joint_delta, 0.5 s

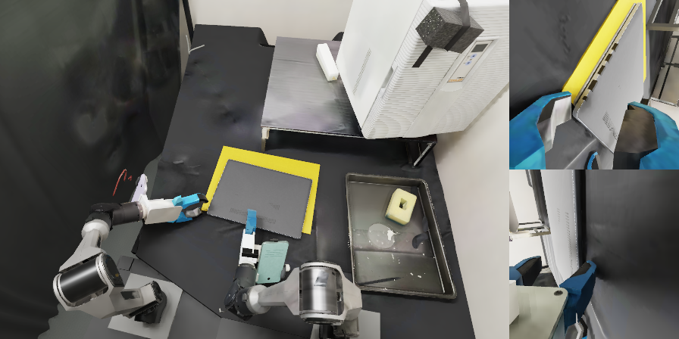R joints 94 106 -41 -69 64 14, 257 -2 43, 83 -4 -55, -55 6 -84, 73. L joints 34 85 -37 -63 63 164, 303 161 43, 50 -69 -53, 40 -36 84, 49. Camera -111 -40 969, 53 3 -85, 8 -100 1

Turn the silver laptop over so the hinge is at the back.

R461508514478460504483 L493500500500488503499
